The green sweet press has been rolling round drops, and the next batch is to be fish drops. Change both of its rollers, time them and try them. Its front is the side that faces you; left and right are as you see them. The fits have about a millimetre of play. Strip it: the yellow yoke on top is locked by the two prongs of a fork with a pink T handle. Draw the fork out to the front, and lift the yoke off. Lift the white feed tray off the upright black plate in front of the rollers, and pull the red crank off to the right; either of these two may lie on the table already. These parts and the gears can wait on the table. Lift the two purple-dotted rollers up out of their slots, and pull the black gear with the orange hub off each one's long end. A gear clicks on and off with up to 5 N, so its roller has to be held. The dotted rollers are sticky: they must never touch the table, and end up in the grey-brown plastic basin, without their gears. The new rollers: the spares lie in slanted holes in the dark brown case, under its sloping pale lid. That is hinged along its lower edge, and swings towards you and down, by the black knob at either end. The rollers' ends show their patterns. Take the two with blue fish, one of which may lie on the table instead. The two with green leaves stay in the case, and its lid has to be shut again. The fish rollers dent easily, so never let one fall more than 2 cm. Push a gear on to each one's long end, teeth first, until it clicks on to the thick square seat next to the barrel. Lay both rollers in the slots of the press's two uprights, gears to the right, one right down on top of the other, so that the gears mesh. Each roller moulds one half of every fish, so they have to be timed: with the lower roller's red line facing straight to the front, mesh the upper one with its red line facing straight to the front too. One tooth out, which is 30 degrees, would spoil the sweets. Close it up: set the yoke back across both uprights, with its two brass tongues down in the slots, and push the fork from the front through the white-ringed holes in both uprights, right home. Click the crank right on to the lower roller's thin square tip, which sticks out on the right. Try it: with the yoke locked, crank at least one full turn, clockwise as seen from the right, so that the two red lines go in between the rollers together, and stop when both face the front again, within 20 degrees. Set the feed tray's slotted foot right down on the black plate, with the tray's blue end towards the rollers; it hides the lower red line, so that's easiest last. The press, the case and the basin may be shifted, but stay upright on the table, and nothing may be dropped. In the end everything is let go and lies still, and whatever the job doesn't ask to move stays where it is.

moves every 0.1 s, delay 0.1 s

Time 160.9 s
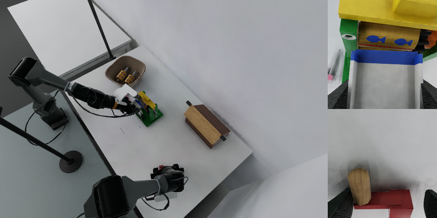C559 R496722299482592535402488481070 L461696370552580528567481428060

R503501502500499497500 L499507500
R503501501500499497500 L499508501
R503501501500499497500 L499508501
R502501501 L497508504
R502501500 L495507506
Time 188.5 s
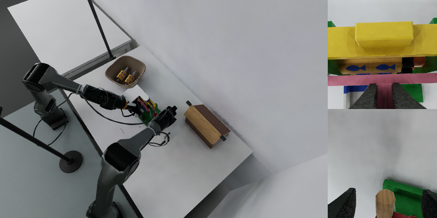C559 R498711364499588548426532441065 L469695372544582536563501423014

R502499504501499498460
R502499503501500498460
R502499503501500499476
R502499502501500499488
R500500500500500500493
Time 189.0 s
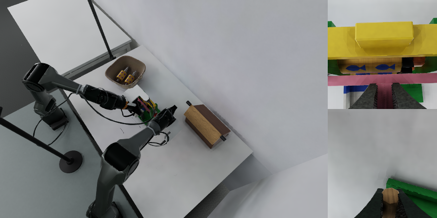C559 R499710365501587549427534441015 L469695372544582536563501423014

R500500500500500500493
R500500500500500500493
R497510500
R493521500
R487526494
R482529488
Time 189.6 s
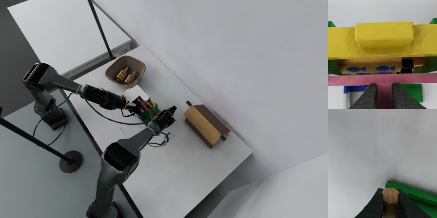C559 R498713364502587550427535441015 L469695372544582536563501423014

R476522482
R474511480
R476498481
R477489482
R482479486
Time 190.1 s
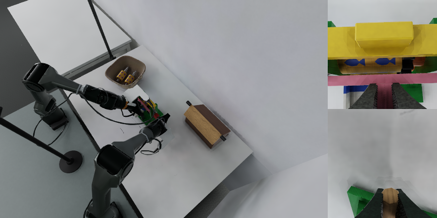C559 R489717357501587549427534441015 L469695372544582536563501423014

R487473491
R495470498
R502468503
R511471511
R518474517
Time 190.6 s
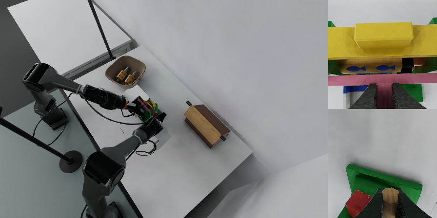C559 R487706355500588548428533439015 L469695372543582536563501423014

R522484522
R523497523
R519511519498501503490
R517519517498501503490
R512526512
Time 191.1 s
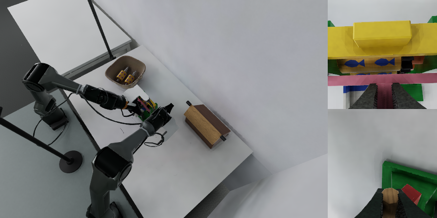C559 R497703364502587550428536440015 L469695372543582537563501423014

R507530508
R499525507
R494519507
R494511505
R494505505
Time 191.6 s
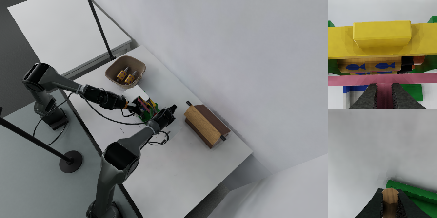C559 R499711365502588548427534440015 L469695372543582537563501423014

R494503505
R495503505
R498503501
R501503497
R501503497501500501532 L500500500500500500533
R501503498501501501532 L500500500500500500533
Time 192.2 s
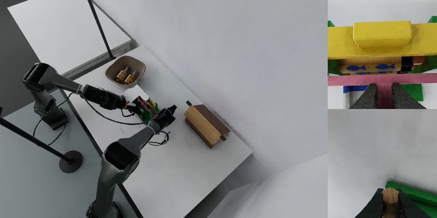C559 R499711366501587549428534440023 L469695372543582537563501423026

R500502498500501501523 L500500500500500500520
R501502497499500500505
R501502496
R501503496
R501502496
R501494492 L493488494
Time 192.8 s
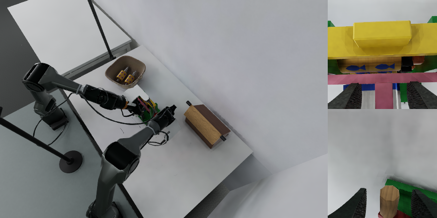C559 R498712366501587549427534440046 L469695372543582537563501423046

R501484487 L486475488
R501475483 L480466484
R502470480 L478465484
R501472480 L484479490
R500475481 L490492495
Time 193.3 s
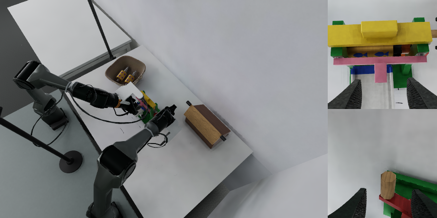C559 R498704362501587550428535440046 L464684367546581536563499422046

R500485486 L495501499
R500494491 L497504500
R500500494 L497504499
R501502495 L497504500
R501501495 L498503499
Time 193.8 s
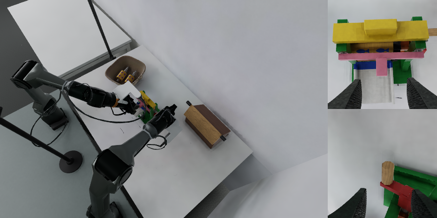C559 R498699359501587550428536440046 L463682367545582536563499423046

R501501496 L499503500
R501501496 L500502500
R500500498 L500502500
L500502500
L500502500
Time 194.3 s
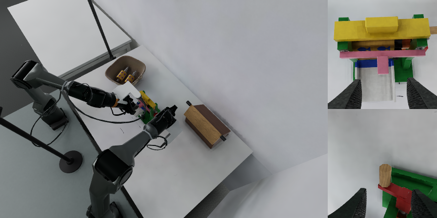C559 R498699358501587549427534440046 L462682367544582536563500423046

hold
hold
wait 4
L504513502500499500489
L509526505500498500489
L513533508500498500494
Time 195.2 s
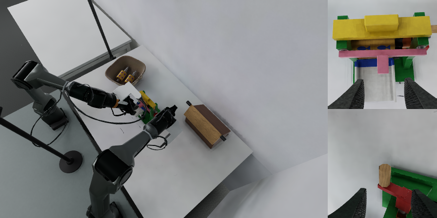C559 R498699358501587549427534440046 L463685366543583537564501423036

L514533511
L513524512
L511516512
L510507512
L511502513
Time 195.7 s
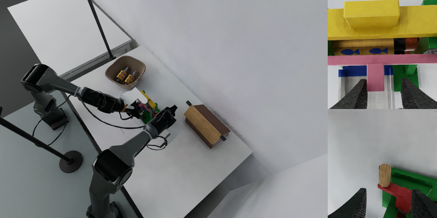C559 R498699358501587549427534440046 L467696369542583537564502423035

L508499510
L506496506
L504496503
L504495503
L500495499
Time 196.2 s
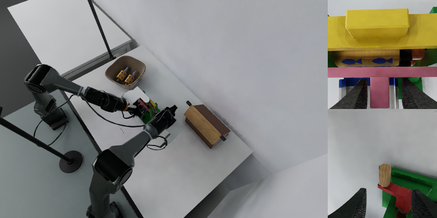C559 R498699358501587549427534440046 L469697371541583538565502424035

L495495496
L492493494500500498525
L491490493500500498525
L487480489500500498514
L483472487
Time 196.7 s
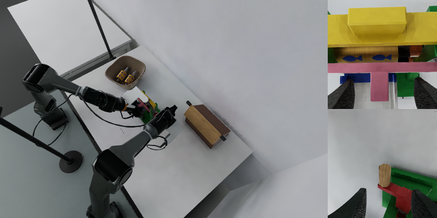C559 R498699358501587549427534440046 L468695369543582537564501423059

L479468487
L477467487
L483477491
L489487495
L494495498
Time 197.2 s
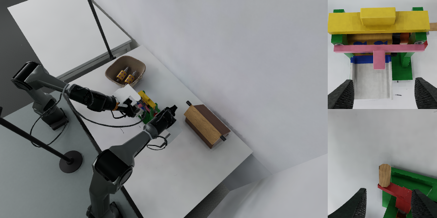C559 R498699358501587549427534440046 L462684365544582537565500424060

L496498499
L496498499
L496498499
L497498499
L498499499
hold
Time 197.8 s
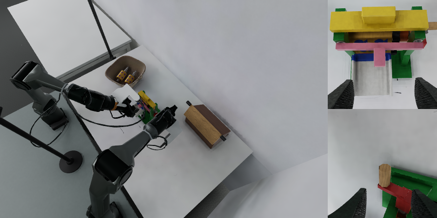C559 R498699358501587549427534440046 L461684364544582537565500424060

hold
hold
hold
L507509503500500500490
L515519506499500500490
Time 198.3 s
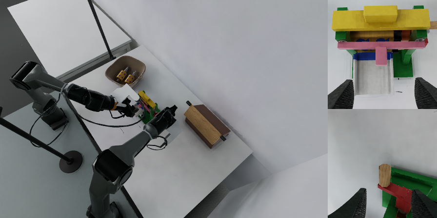C559 R498699358501587549427534440046 L461684365543582538565501424056

L520526508499500500495
L524530510
L521526510
L518520509
L515512509
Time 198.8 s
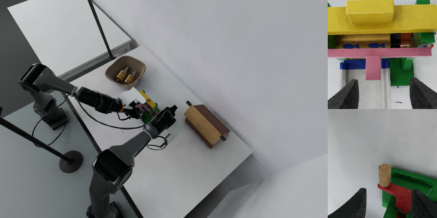C559 R498699358501587549427534440046 L466693367542583537565501424051

L514506510
L514502511
L515501511
L512501508
L508501504
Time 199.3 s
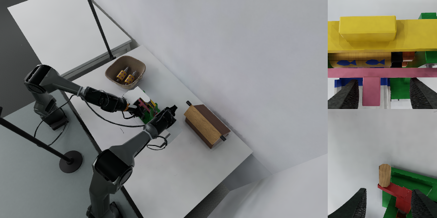C559 R498699358501587549427534440046 L470695370542583537565501424051

L506501502
L505501501
L505501501
L505501502
L500501498
L495501494
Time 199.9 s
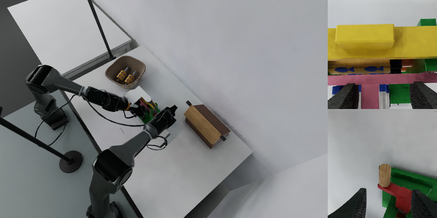C559 R498699358501587549427534440046 L471695370543583537565501424051

L492500492500500499510
L490498493500500500510
L491491492500500499505
L491487492
L485479490
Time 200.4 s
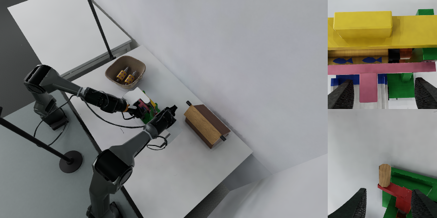C559 R498699358501587549427534440046 L469694368544582536564499423060

L480474488
L478471487
L478471487
L485480491
L491488495
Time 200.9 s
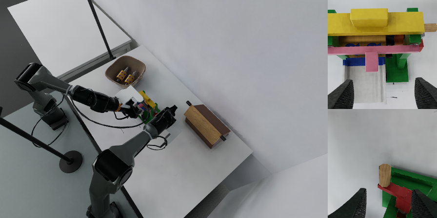C559 R498699358501587549427534440046 L463684363544582537565499424060

L494496498
L495498499
L496498499
L496498499
L496499499
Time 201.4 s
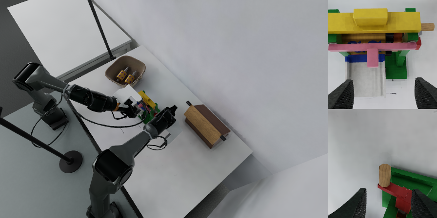C559 R498699358501587549427534440046 L463684363543582537565500424060

L498499500
hold
hold
hold
hold
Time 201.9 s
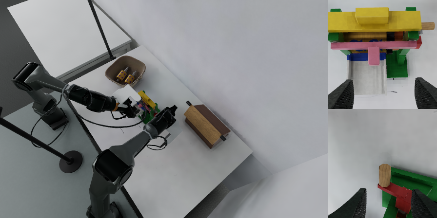C559 R498699358501587549427534440046 L462683363543582537565500424060

hold
hold
hold
hold
hold
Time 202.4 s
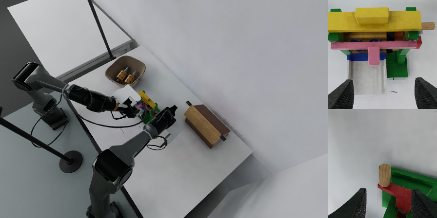C559 R498699358501587549427534440046 L462683363543582537565500424060

hold
hold
hold
hold
hold
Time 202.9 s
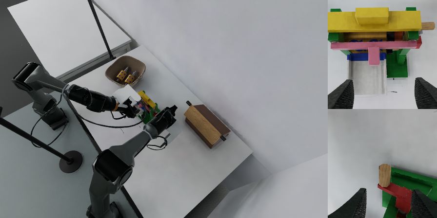C559 R498699358501587549427534440046 L462683363543582537565500424060

done
